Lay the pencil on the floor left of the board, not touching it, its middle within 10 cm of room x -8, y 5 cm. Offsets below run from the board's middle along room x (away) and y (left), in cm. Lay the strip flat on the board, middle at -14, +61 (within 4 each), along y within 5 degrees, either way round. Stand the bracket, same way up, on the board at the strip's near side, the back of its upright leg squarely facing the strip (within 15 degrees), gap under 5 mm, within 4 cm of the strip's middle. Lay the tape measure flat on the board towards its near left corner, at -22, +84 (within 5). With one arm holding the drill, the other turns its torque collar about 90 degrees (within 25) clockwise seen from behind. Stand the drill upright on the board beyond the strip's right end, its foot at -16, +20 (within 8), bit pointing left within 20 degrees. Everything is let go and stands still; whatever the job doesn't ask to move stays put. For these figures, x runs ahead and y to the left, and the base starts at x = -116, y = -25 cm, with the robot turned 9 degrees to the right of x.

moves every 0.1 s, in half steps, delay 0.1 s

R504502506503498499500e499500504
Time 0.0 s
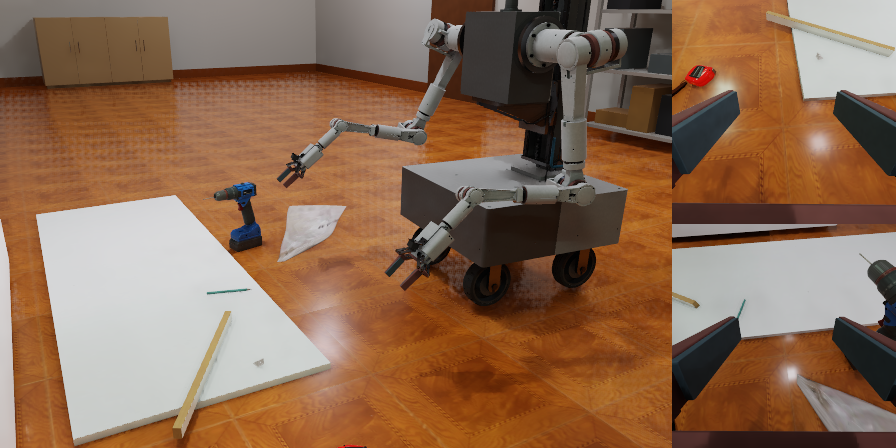C521 R449667782428564471464501593078e585632842 L539683602431567472461498592079e678634653 E500552

R512510524507494492500e494498519 L500494489
R527520539512488486500e488494534 L500494489
R540524557518482481500e488492551 L500496494
R557524568523476479500e486488563 L500498496
R571520576525470475500e485486569
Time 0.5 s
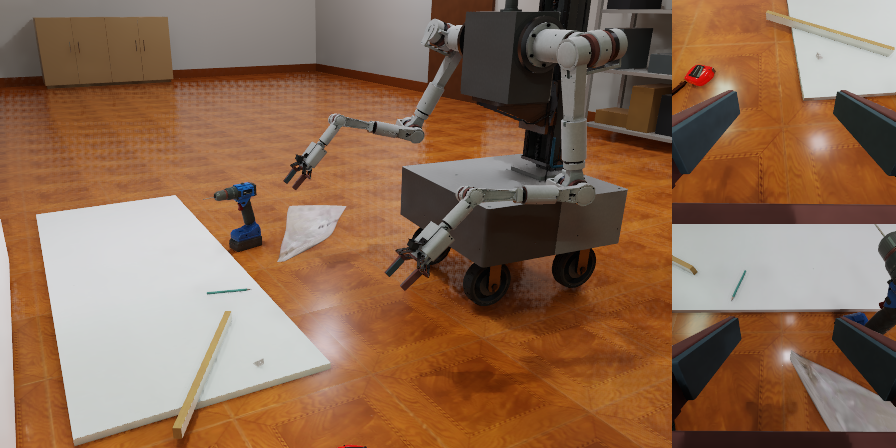C521 R458672790441576471452497588078e583630849 L539683602431567472461498592079e678634653 E500552

R584514581524466473500e484482571
R589504583524464473500e486478574
R592498582521464474500e486476572
R588490576518466477500e489476565
R576488567514470480500e492478553
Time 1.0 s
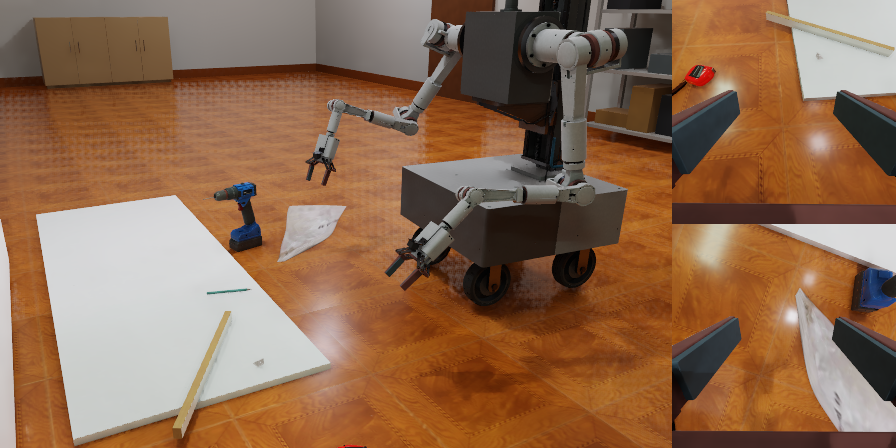C521 R484674809473593474424496565078e580626867 L539683602431567472461498592079e678634653 E500552

R555488550510478485500e491482539
R530492532506488491500e495488524
R507496516e496494509
R495498507
R497498503
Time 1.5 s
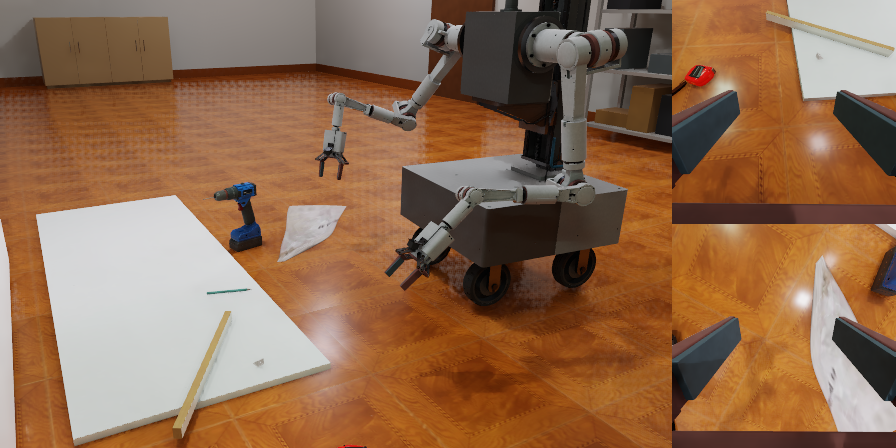C521 R495673817487597478415501553078e579623874 L539683602431567472461498592079e678634653 E500552

R497498503
R494498504
R494498504
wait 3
B505499498
B510499496
B515498493
B518498492
B519498491
B520498491
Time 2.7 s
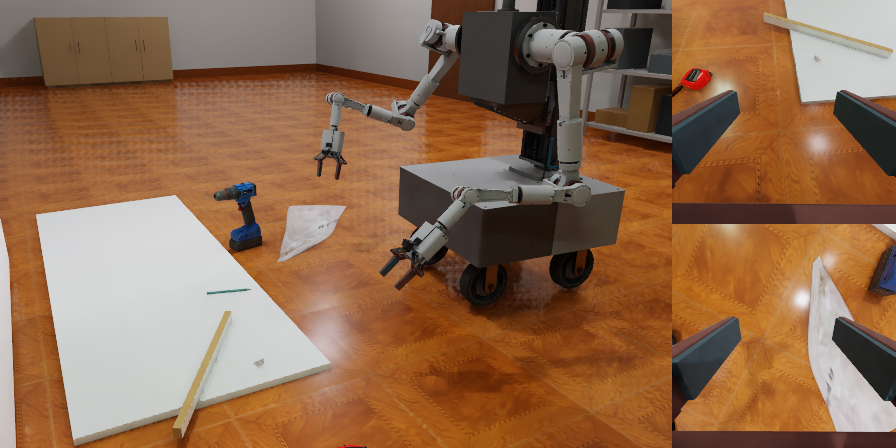C521 R493673818487597478416501554078e577623874 L535683603431567473462498592079e674634652 E500552

B520498491
B520497490
B520497490
B519497490
B519497490
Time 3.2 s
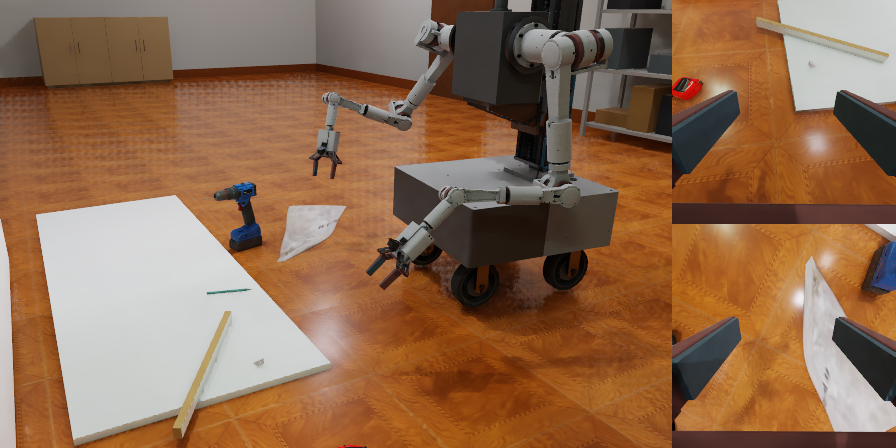C521 R488673820486597478417501556078e574623874 L525683604430567474464498593079e666634650 E500552

B519498491
B519498490
B519498490
B519497491
B520497490
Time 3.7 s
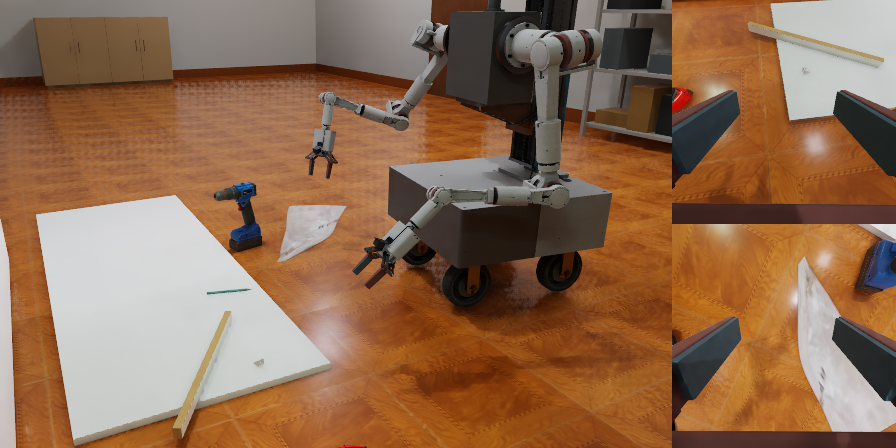C521 R484673823486597479418501558078e571623875 L516683605430567476466498594079e657634648 E500552

B520497490
B520497491
B520498490
B519498490
B519498490
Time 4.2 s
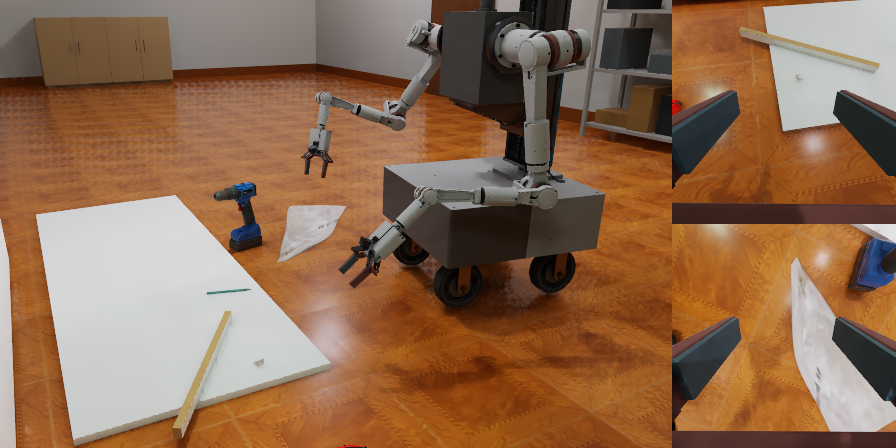C521 R480673825485597479420501560078e567623875 L506683607429567478468498595079e649634647 E500552

B519497490
B519497491
B520497491
B520498490
B520498490
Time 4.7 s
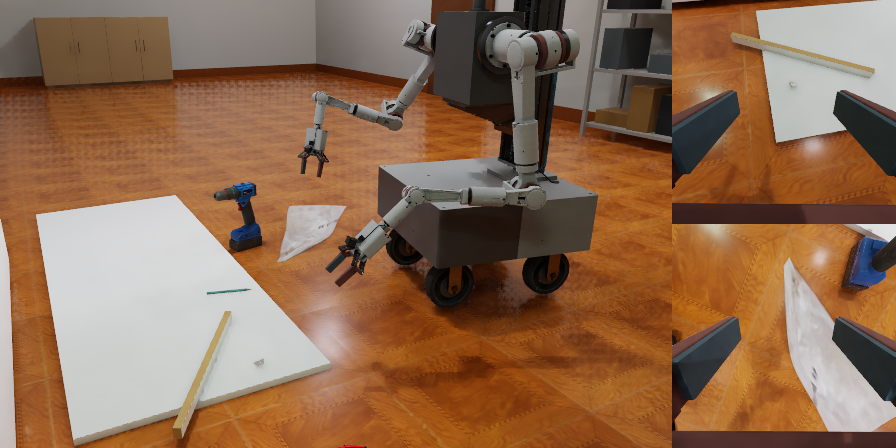C521 R475673827485597479421501561078e564623875 L497683609428567479471498596079e640634645 E500552

B519498490
B519497490
B519497491
B519497491
B520498490
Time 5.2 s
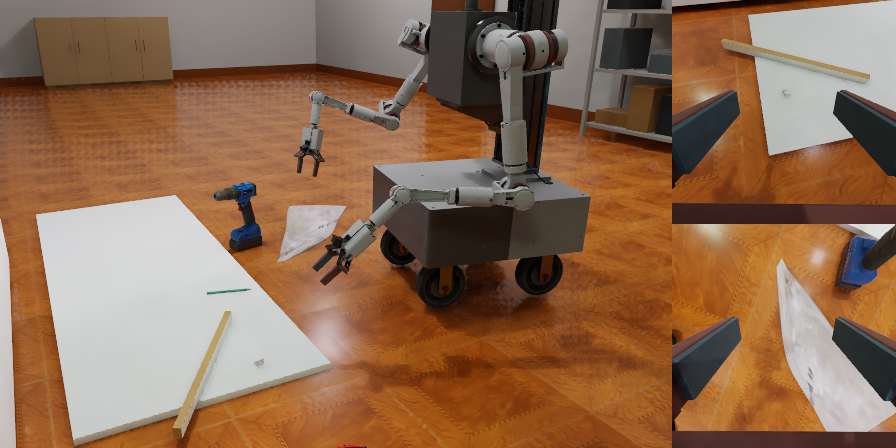C521 R471673830484597480423501563078e561623876 L487683611428567481473498596079e632634644 E500552

B520498490
B520498490
B520498490
B519497491
B519497491
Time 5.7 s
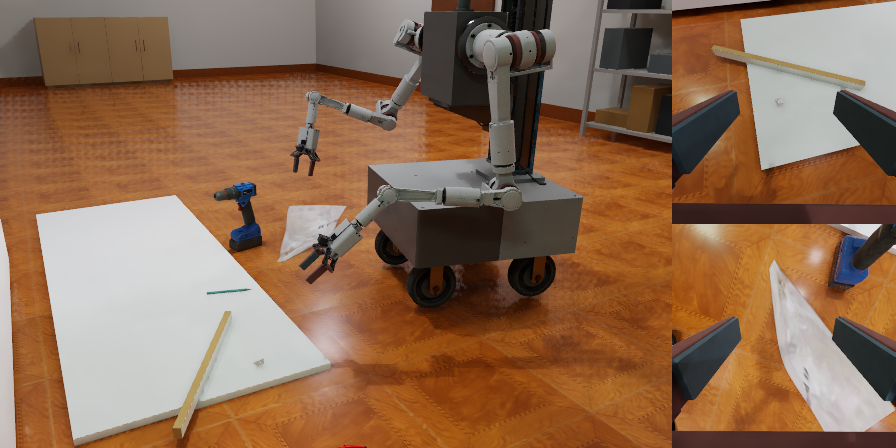C521 R467673832484597480424501565078e558623876 L479683613428567483475498597079e624634643 E500552

B519497490
B519498490
B520498490
B520498490
B520498491
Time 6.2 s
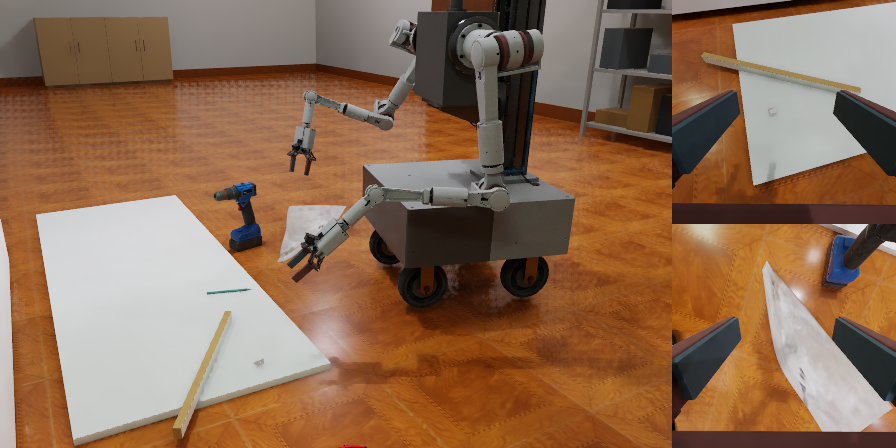C521 R463673835483597480426501567078e555623877 L469683616427567485477498597079e615634642 E500552

B520497491
B519497491
B519497490
B519498490
B519498490
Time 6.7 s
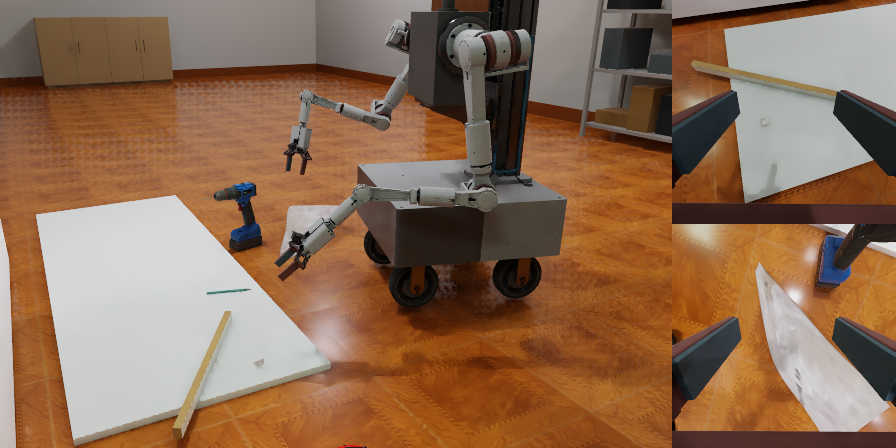C521 R459673838483597481427501569078e552623878 L459683618427567486480498598079e606634641 E500552

B520498490
B520498490
B520498490
B520498491
B519497490
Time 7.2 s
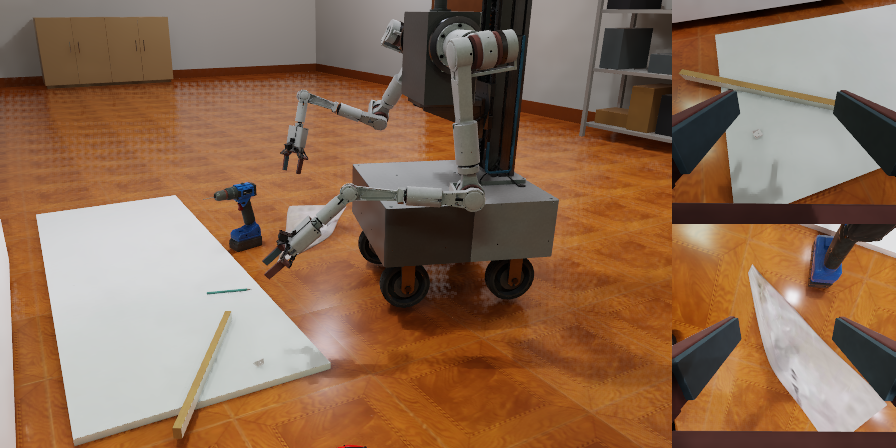C521 R455673841482597481429501570078e549623878 L451683621427567488482498598079e598634641 E500552

B519497491
B519497490
B520498490
B520498490
B520498490
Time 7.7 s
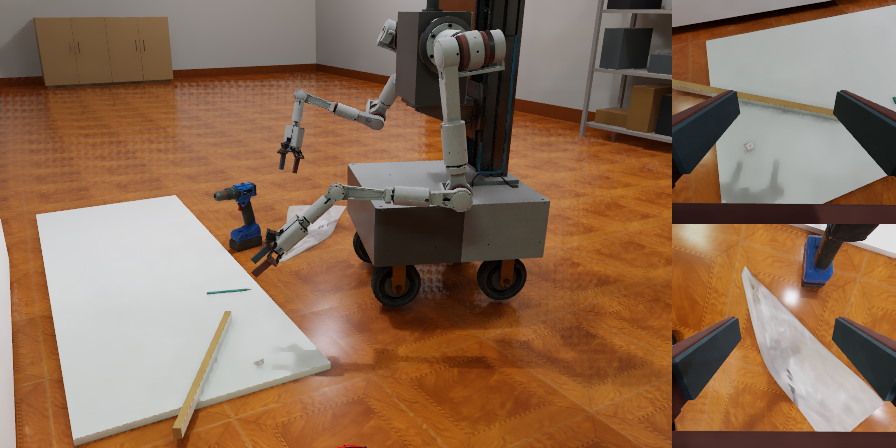C521 R451673844482597482431501572078e546623879 L441683625426567490484498599079e589634640 E500552

B520498491
B519498491
B519498490
B519498490
B520498490
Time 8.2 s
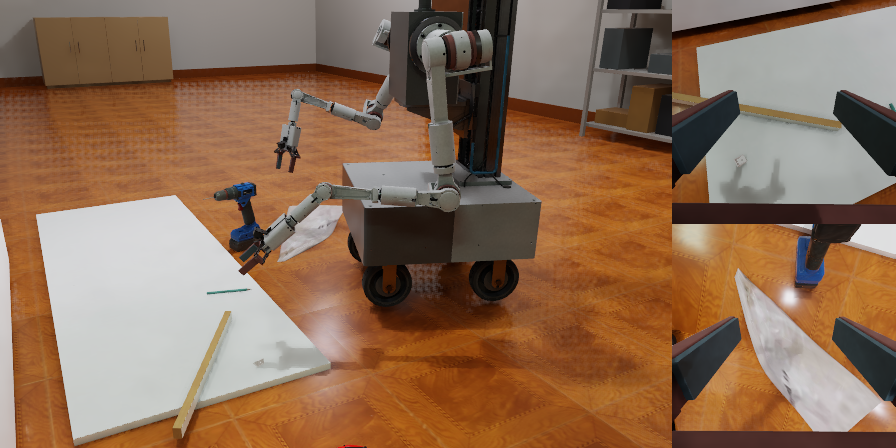C521 R447673847482597482432501574078e543623880 L432683628426567491487498599079e580634640 E500552

B520497490
B520497491
B520497490
B520498491
B519498490
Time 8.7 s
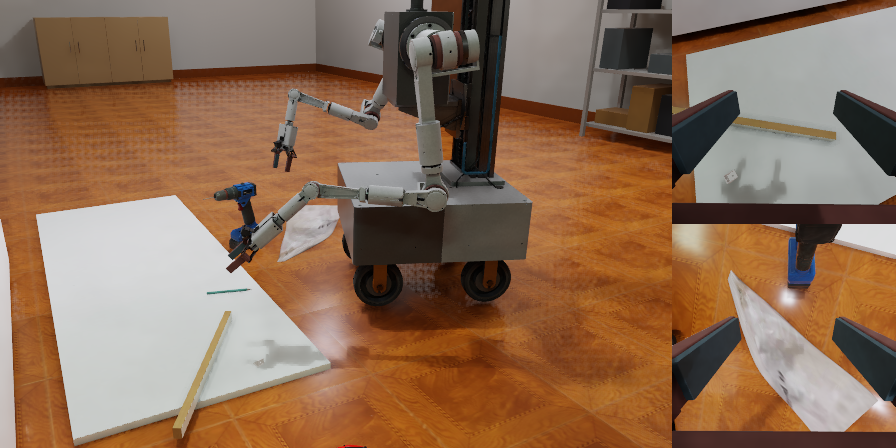C521 R443673850481597483434501575078e540623881 L423683632426567493489498599079e571634641 E500552

B519498490
B519498490
B519498490
B520498490
B520498490
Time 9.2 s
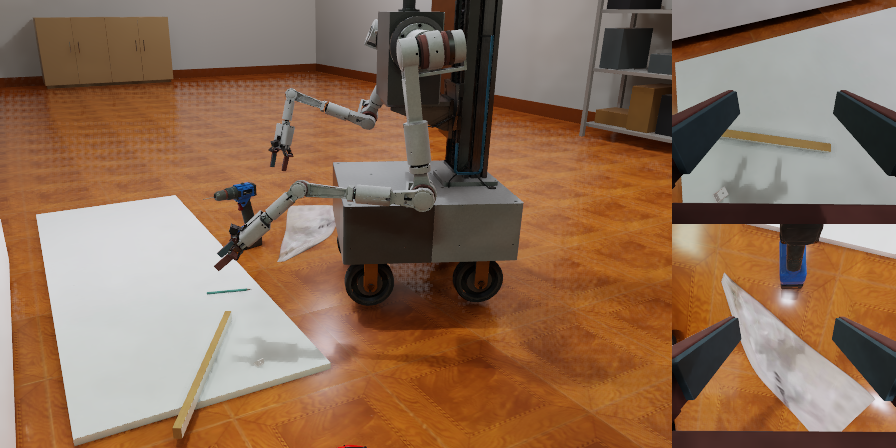C521 R440673854481597483436501577078e537623882 L414683635426567495491498600079e563634641 E500552

B520498491
B520498491
B520498491
B519498490
B519497490
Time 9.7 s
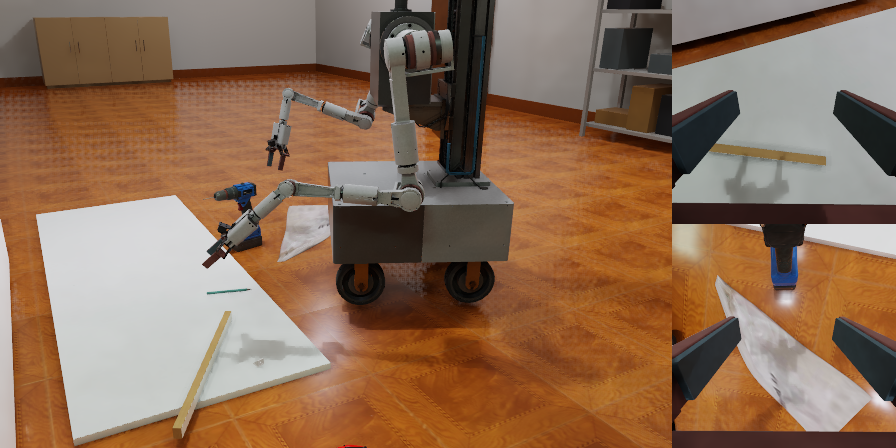C521 R436673857480597483437501578078e534623883 L406683639426567496493498600079e555634641 E500552

B519497490
B519498490
B520498491
B520498490
B520498490
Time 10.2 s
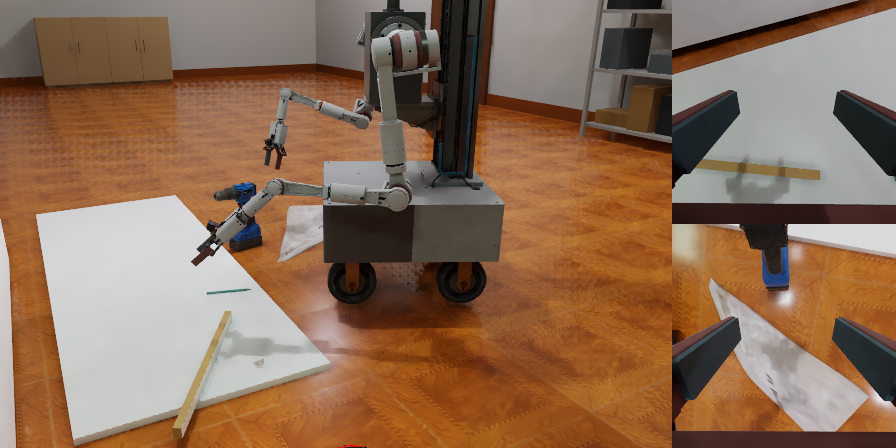C521 R433673860480597484439501580078e531623884 L398683643426567498496498600079e546634642 E500552

B520498490
B520498490
B520498491
B519498491
B519498490
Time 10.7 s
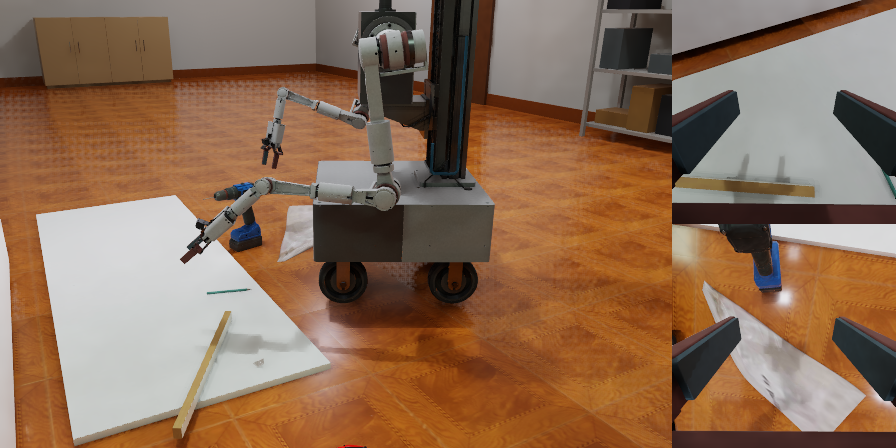C521 R429673864480597484441501581078e528623885 L388683648426567500498498600079e536634643 E500552

B519498490
B519498490
B520498490
B520498491
B520498491
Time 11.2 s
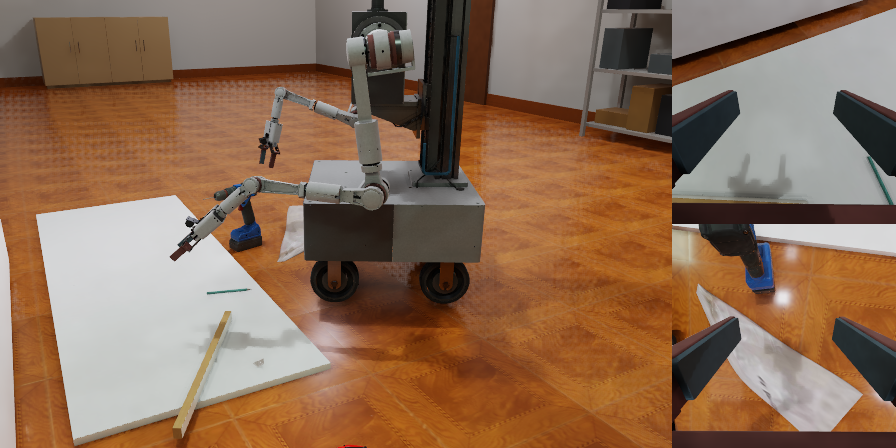C521 R426673867479597485443501582078e525623886 L381683652426567502501498600079e529634644 E500552

B520498490
B515498493
B510499496
B505499497
hold
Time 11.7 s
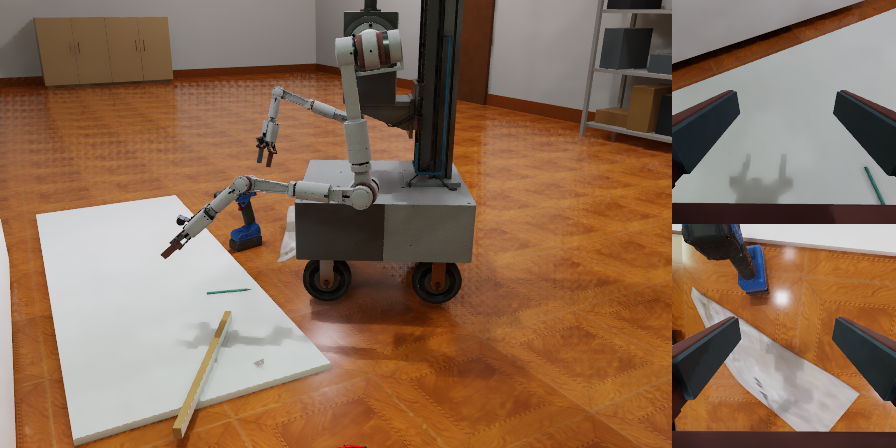C521 R423673870479597485445501583078e522623888 L373683656426567503503498600079e521634645 E500552

hold
hold
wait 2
L501514520504500496500e494500502
L505548568513500485500e472500509
L512586628523502471500e445498519
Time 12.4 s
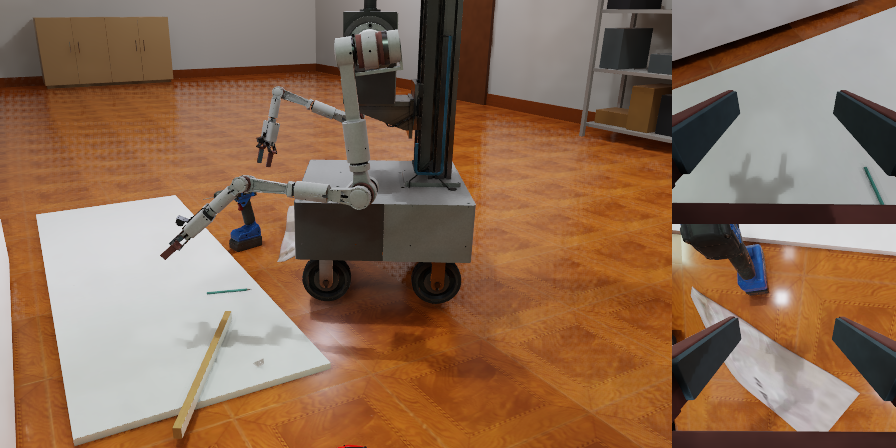C521 R423673871479597485445501584078e522623888 L373684657426567503502498600079e520634645 E500552

L529608673528502457500e419492526
L550614692525500449500e401486531
L571608681515498443500e394478535
L587596648501496442500e388470540
L589574602489494448500e394464537
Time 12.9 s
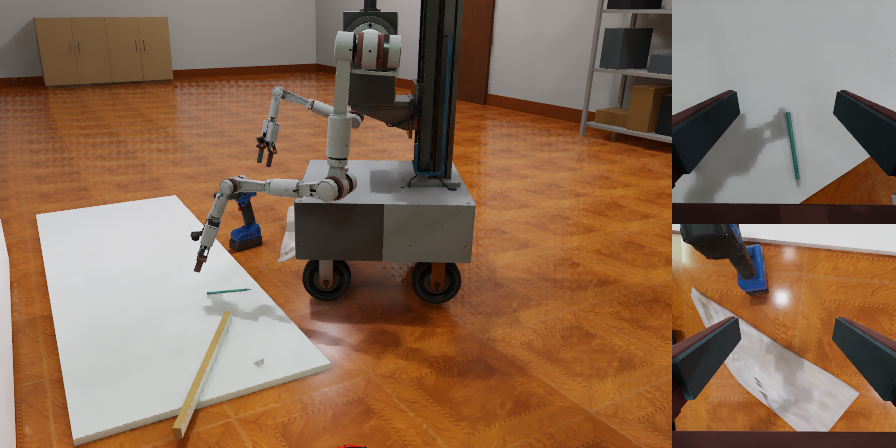C521 R423673871479597485445501584078e522623888 L388716704466592519492477597079e496631653 E500552

L583554554482492455500e406460535
L565534513476492465500e420462532
L542518492479492475500e439468525
L521508489487494487500e465480514
L506502496494498496500e488492505
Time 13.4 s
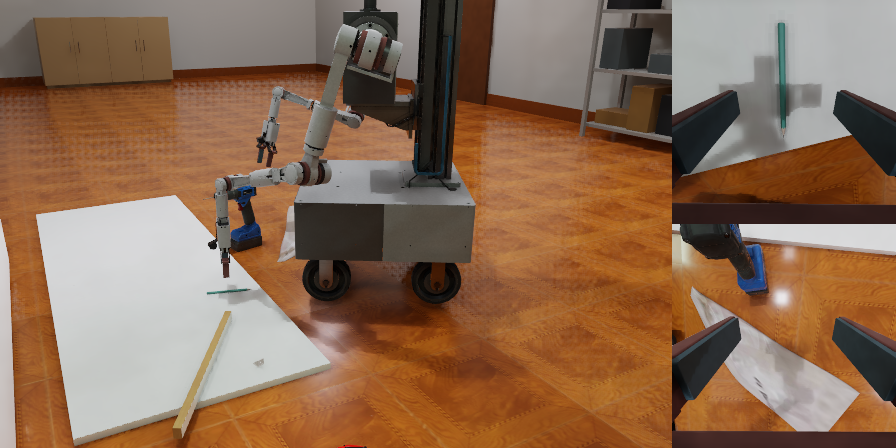C521 R423673871479597485445501584078e522623888 L407728714499600503480497598079e475622661 E500552

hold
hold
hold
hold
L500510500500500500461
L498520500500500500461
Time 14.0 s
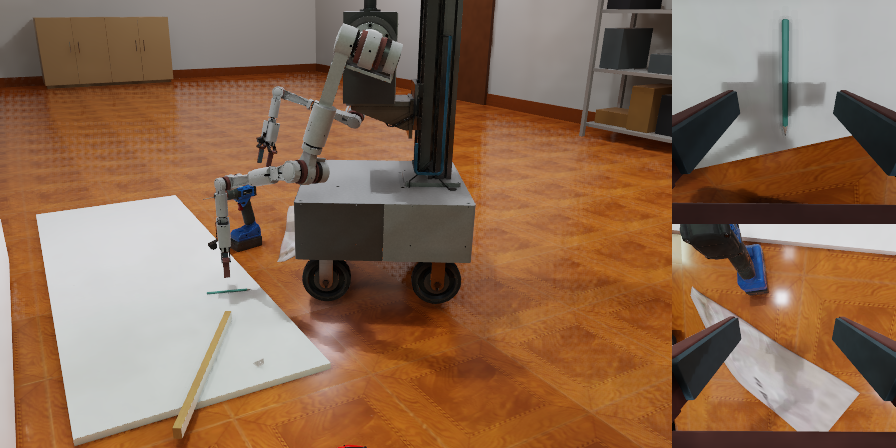C521 R423673871479597485445501584078e523623888 L407728713501600500478500598074e473621662 E500552

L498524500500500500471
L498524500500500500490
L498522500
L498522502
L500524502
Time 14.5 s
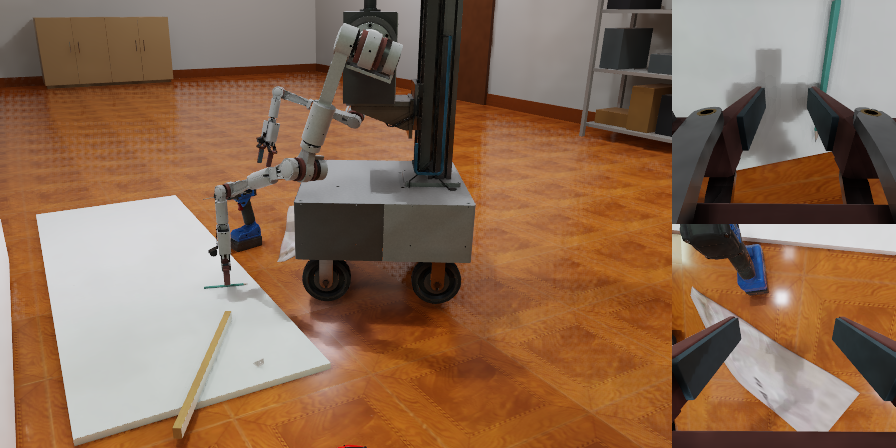C521 R423673871479597485445501584078e523623888 L407735713501600500478500598039e472620665 E500552

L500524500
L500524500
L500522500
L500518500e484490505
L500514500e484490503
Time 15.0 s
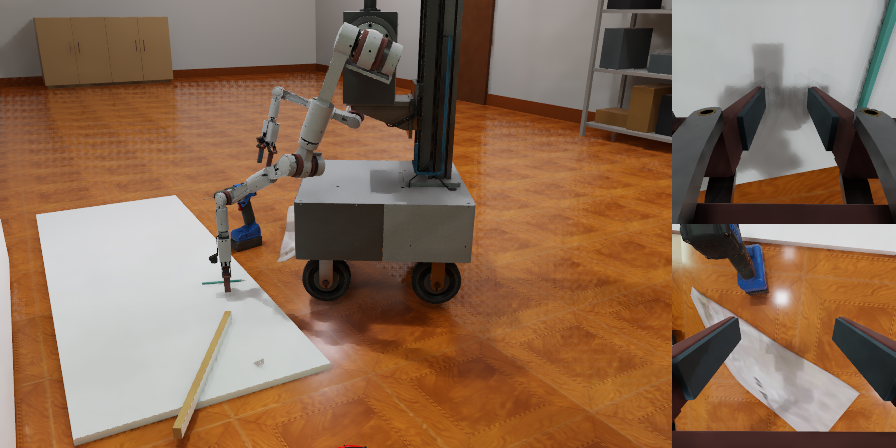C521 R423673871479597485445501584078e522623888 L407741714501600501478500598039e470618669 E500552

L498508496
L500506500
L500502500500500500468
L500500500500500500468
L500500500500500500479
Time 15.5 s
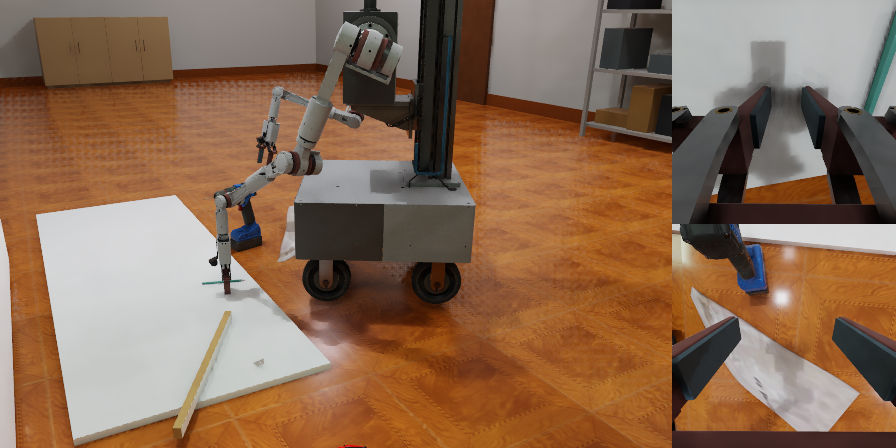C521 R423673871479597485445501584078e522623888 L407743713501600500478500598019e468617670 E500552

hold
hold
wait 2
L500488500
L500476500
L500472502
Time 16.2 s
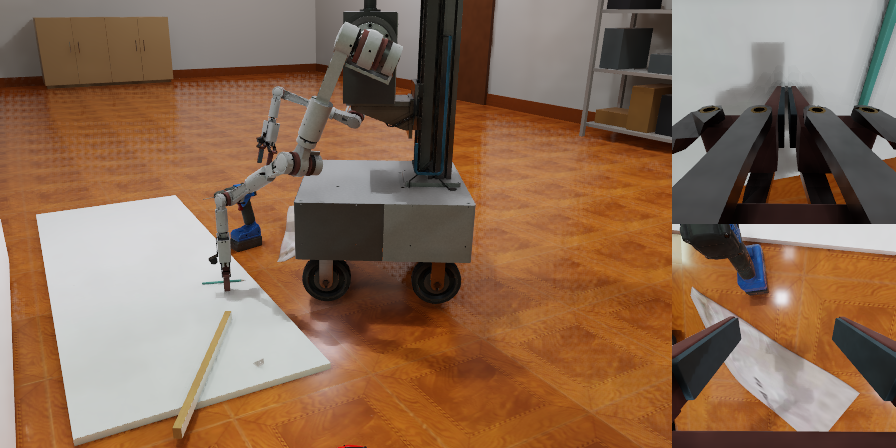C521 R423673871479597485445501584078e522623888 L407741714501600501478499598003e468617669 E500552

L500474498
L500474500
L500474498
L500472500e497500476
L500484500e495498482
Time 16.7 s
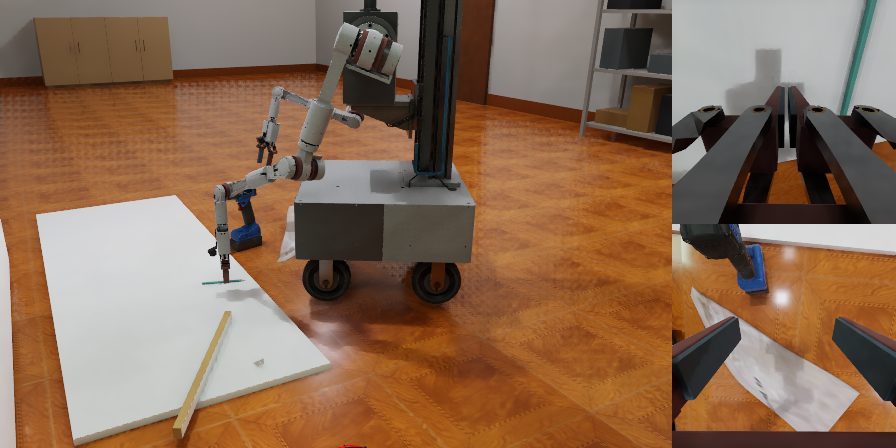C521 R423673871479597485445501584078e522623888 L407734714501600501478499598003e470619664 E500552

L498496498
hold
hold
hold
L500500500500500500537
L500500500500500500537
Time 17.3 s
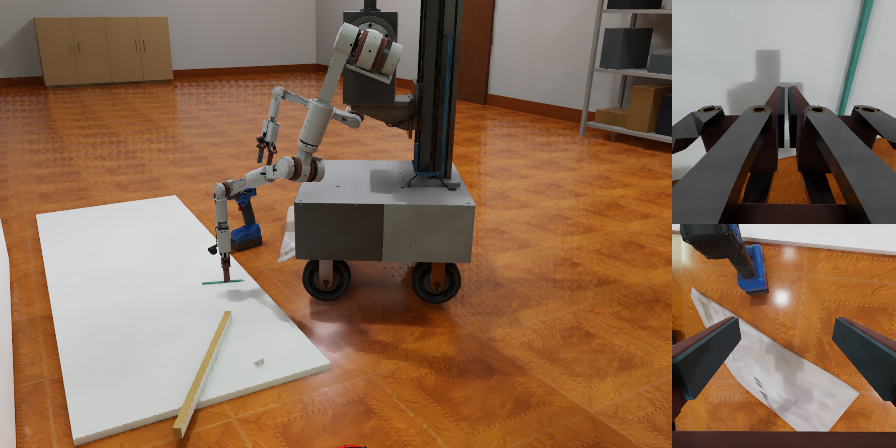C521 R423673871479597485445501584078e522623888 L407733714501600501478499598003e470619662 E500552

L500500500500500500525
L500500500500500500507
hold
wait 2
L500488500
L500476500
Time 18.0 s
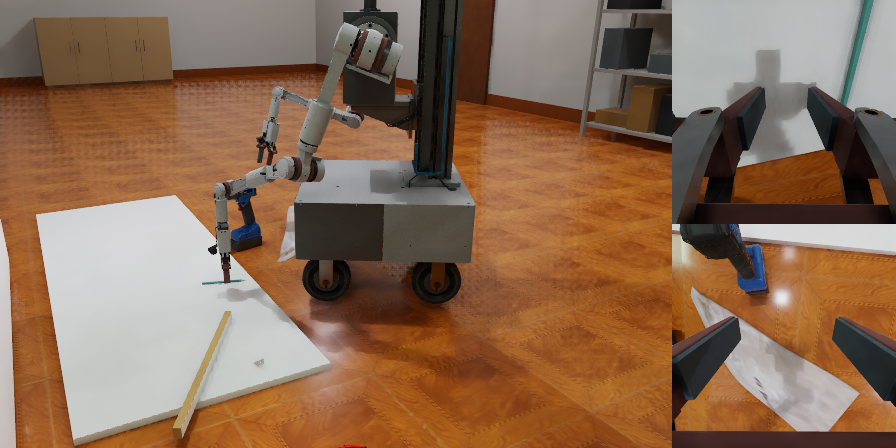C521 R423673871479597485445501584078e522623888 L407732714501600501478500598039e470619662 E500552

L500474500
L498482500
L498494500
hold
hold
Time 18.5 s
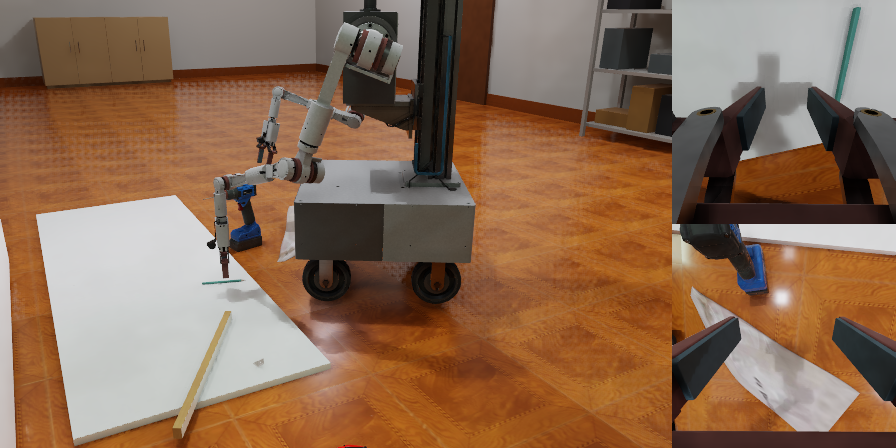C521 R423673871479597485445501584078e522623888 L406728714500600500479500598039e470619660 E500552

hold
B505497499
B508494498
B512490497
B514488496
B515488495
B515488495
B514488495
